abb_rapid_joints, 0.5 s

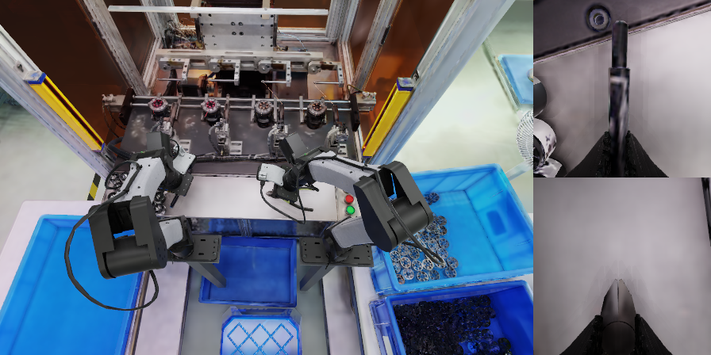R joints 32 77 33 -32 -21 -47, 172 -44 39, 2 43 -90, 99 -15 -5, 21. L joints 13 63 29 -43 3 30, 185 253 40, 22 -1 -98, -31 -95 -6, 10. Camera -199 -24 856, 46 1 -89, 3 -100 0
T_ROB_R: MoveAbsJ [32.2,76.5,33.5,-31.5,-21.1,-46.7], vmax, fine, tool0;
T_ROB_R: g_MoveTo 20.7;
T_ROB_L: MoveAbsJ [13.1,63.3,28.9,-43.3,3.2,30.1], vmax, fine, tool0;
T_ROB_L: g_MoveTo 10.4;

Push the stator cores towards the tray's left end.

T_ROB_R: MoveAbsJ [32.4,81.9,29.8,-19.6,-21.1,-46.0], vmax, fine, tool0;
T_ROB_R: g_MoveTo 0.0;
T_ROB_L: MoveAbsJ [-5.0,66.9,25.3,-38.6,6.4,35.9], vmax, fine, tool0;
T_ROB_L: g_MoveTo 0.0;
